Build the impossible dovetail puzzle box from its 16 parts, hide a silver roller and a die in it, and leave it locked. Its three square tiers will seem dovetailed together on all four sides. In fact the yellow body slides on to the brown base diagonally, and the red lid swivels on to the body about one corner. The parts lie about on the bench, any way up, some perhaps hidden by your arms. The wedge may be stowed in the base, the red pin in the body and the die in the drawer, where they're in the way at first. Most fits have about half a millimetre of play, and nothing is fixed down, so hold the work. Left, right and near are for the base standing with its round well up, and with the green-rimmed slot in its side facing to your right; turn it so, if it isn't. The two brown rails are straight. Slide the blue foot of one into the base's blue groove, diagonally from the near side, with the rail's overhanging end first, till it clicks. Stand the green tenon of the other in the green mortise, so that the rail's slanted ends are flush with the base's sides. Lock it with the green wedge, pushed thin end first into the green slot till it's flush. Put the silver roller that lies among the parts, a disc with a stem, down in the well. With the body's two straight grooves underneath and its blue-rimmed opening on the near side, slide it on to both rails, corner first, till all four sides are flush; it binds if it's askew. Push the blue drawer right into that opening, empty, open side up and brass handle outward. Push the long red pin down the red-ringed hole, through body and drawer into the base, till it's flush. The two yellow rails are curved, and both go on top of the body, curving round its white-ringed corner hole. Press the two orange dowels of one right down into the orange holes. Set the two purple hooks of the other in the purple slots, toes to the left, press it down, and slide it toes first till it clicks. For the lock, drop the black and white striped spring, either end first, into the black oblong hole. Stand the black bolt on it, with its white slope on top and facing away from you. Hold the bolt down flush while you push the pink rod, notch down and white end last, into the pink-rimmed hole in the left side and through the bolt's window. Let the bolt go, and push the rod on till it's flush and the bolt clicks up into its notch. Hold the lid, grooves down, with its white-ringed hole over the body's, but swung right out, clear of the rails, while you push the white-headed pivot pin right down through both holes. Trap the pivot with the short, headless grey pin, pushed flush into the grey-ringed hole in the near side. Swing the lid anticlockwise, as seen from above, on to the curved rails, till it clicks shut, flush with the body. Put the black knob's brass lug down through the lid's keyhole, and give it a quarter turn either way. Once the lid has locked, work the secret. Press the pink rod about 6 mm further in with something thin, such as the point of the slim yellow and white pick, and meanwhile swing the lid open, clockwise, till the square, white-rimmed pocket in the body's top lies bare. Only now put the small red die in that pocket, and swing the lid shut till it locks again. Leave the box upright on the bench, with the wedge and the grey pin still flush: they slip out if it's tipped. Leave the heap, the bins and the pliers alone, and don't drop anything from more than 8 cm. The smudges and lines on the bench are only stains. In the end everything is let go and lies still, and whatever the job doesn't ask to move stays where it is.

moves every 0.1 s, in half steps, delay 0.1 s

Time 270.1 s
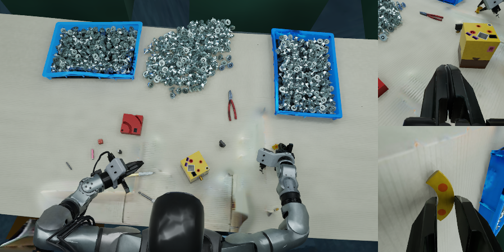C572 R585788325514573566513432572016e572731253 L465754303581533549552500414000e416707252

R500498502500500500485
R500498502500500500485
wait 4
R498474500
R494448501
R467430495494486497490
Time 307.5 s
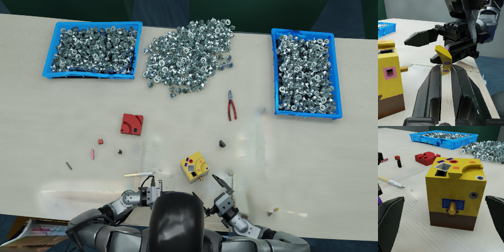C572 R512771290440510580580504560081e572736239 L499767277600493502501495400009e423744255

R502518504503518494500 L500476524543522533491
R500504498 L502474526558530543491
R494502495 L504478524556530543492
R491498493 L504484526556530545491
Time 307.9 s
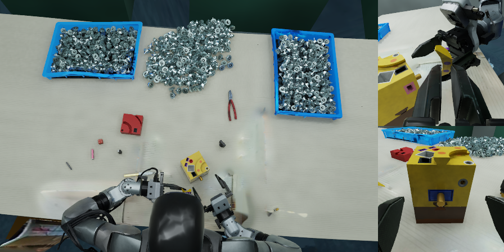C572 R513774292452510587588500548081e568742236 L499763281599512489487519403009e422737261

R491498493 L500486528558530545491
R491498493 L500490528558530545491
R491498493 L499492530558530545491
R491498493 L497494534558530547491e517484535
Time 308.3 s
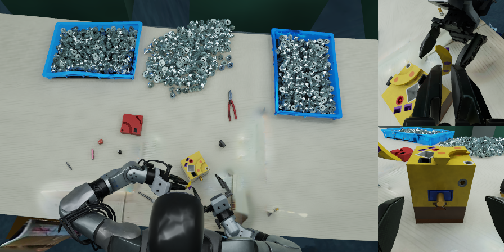C572 R513774292452510587588500548081e568742236 L499760286588543481461545420009e422729268

R491498493 L497496536558530547491e523488538
R491498493 L497494540560528545491
R491498493 L496492545564528545492
R494498495 L495494541562528545491
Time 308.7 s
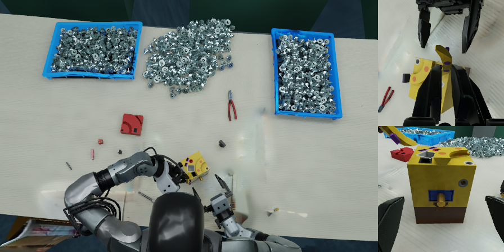C572 R513774292452510587588499548081e568742236 L500758291569571485433554449009e426726276

R494500495 L493496541560528547491
R496500496 L494498543560526547492
R498500496 L494498545560526545491
L494500545562528545492
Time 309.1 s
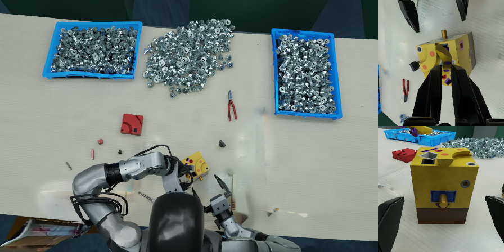C572 R513774292452510587587500549081e568742236 L499757296546589503413546483009e433722283

L494500545562528545491
L496504545562528545492
L496506545564528545492
L497510536551522536492
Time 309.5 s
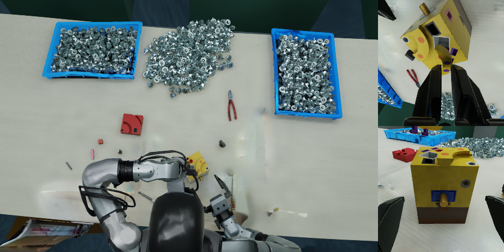C572 R513774291452510587587500549081e568742236 L499758302525593529403522513009e440718288

L499510530538516525492
L498508522523508514492e517478507
L500502520517504509492e512472505
L501500514510502505492
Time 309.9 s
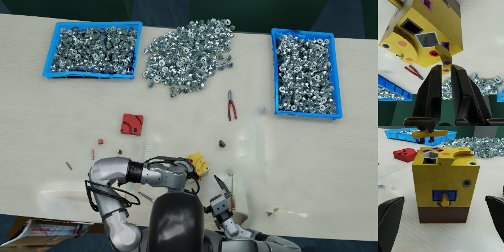C572 R513774291451510587587500549081e568742236 L498761306515588545404503526009e444717290

L503502510506500501492
L505496510506500499492
L505492510506498498492e504488502
L505492510e504488502
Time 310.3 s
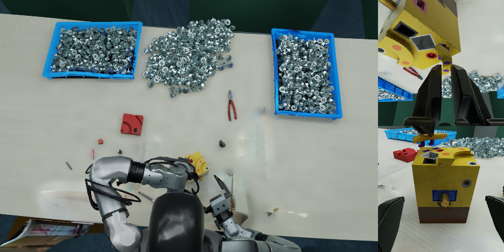C572 R513774291451510587587500549081e568742236 L498762306513588547404500527009e445715290

L505492508
L503494508
L505492508
L505490508
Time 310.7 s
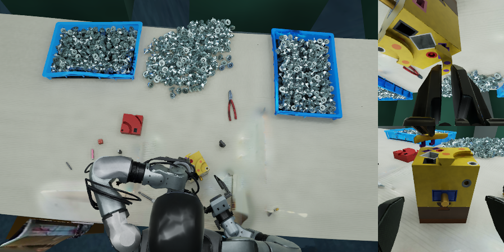C572 R513774291451510587587500549081e568742236 L498762306513587547404500527009e445714290

L505490508
L505490508
L505490508
L505490508
L505492508
L504494506
L502494506
L502494506
L502494506
L502494506
L502494506
L502494506
L502496504
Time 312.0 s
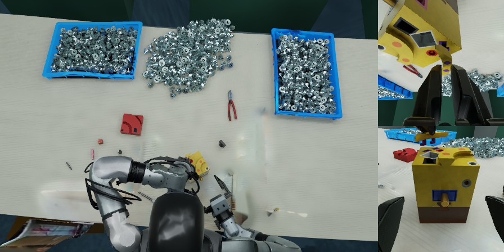C572 R513774291451510587587500549081e568742236 L498762307514587548404500527009e445714290

L502498502
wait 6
R491502515
R486502527
R488506527
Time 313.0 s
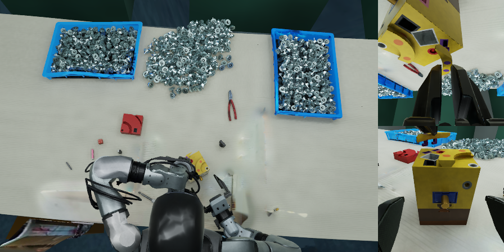C572 R512774292451509587587500549081e568742237 L498761307514587548404501527009e446714290

R496508520
R497506516
R496504520
R494504523
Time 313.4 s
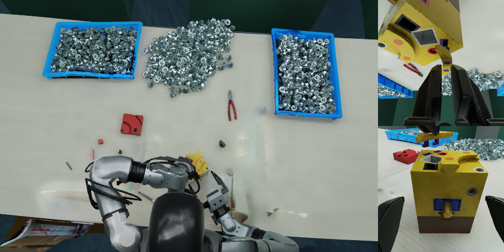C572 R510774295450509586587500550081e567744239 L498761307514587548404501527009e446714290

R494502523
R494504521
R496502518
R496502518
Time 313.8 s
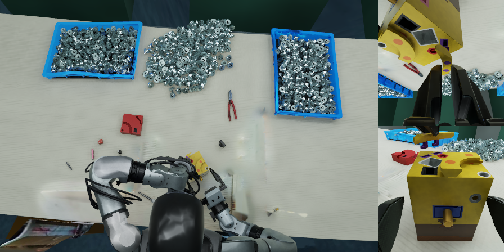C572 R508775298450509586587500550081e566745241 L498761307514586548404501527009e446714290

R496502520
R496502518
R499502514
R501500508
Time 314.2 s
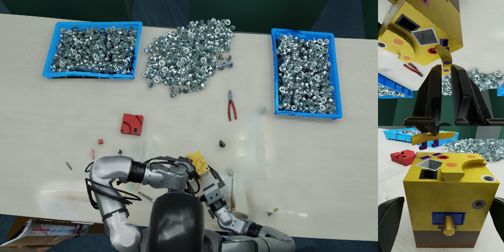C572 R507775300450510586587500550081e565746242 L498761307514586548404501527009e446714290

R501498508
R501498508
R501498508
R501498508
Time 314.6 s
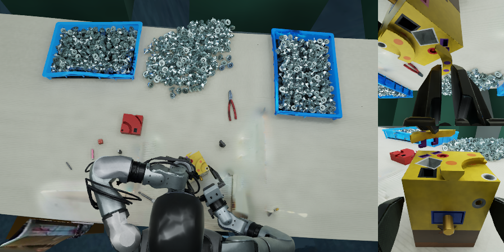C572 R508775300451510586587500550081e565746242 L498761307514586548404501527009e446714290

R501498508
R501498506
R501496508
R501496508
R501496508
R501496506
R501496506
R501498506
R500498504
R500498504
R500498504
R500498504
R500498504
R498498504
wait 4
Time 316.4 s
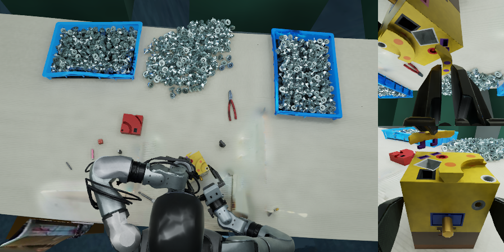C572 R507775300451510587587500549081e565746242 L498761307514586548404501527009e446714290

hold
R500500502500500502460
R500500502500500502460
R502500500500500500460
R502500500500500500460
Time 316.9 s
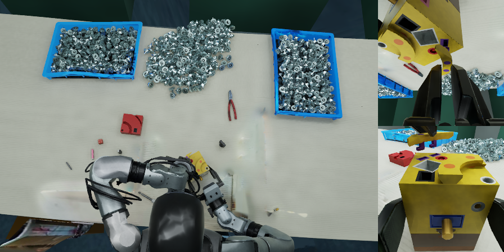C572 R507775301451510587587500549072e565746242 L498761307514586548404501527009e446714290

R502500500500500500460
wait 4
L500504500
L502508502498498500492
L502512502
L500512500
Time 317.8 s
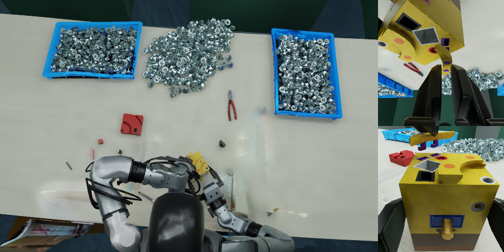C572 R507775301451510587587500549072e565746242 L499761307514586548404501527009e446714290

L498508498e500494500
L498504498e500492500
L498504498
L498506496
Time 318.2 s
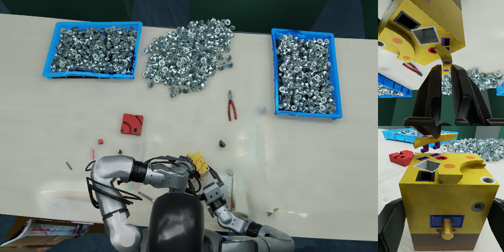C572 R507775301451510587587500549072e565746242 L499762308514586549403501526009e447714290

L498504498
L498504498
L498504498
L498504496
L498504496
L498502498
L498502498
L498502498
L498504498
L498504498
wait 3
L500502496498502498492
L499504494496504498492
L499504494
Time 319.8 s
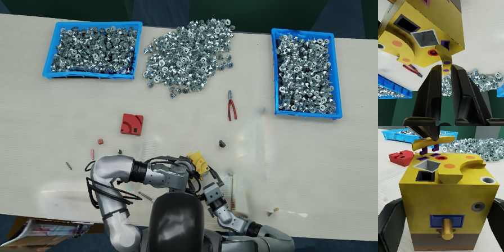C572 R508775301451510587587500549072e565746242 L499762308514587548403501526009e446713290

L499504494
L500502496
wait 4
L502500496500498500492
hold
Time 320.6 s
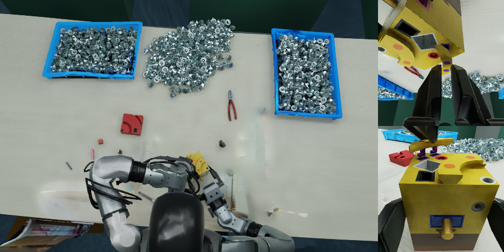C572 R508775301451510587587500549072e565746242 L499763307515587547404502527009e446713290

hold
hold
hold
hold
